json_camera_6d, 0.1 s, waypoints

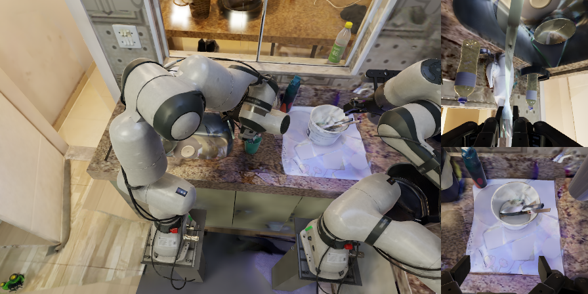R 504 -118 905, 4 15 99, 100 7 -5, 89. L 6 -169 1109, -62 -26 74, -71 59 -39, 16. Camera 1241, -1 -57 -82
{"right": {"position": [0.504, -0.118, 0.905], "rotation": [0.075, -0.987, 0.143, 0.996, 0.068, -0.054], "gripper": 0.089}, "left": {"position": [0.006, -0.169, 1.109], "rotation": [0.330, 0.767, 0.550, -0.711, 0.586, -0.390], "gripper": 0.016}}

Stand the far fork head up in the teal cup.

{"right": {"position": [0.504, -0.118, 0.905], "rotation": [0.076, -0.987, 0.144, 0.996, 0.069, -0.055], "gripper": 0.089}, "left": {"position": [0.061, -0.177, 1.074], "rotation": [0.215, 0.661, 0.719, -0.733, 0.595, -0.328], "gripper": 0.000}}
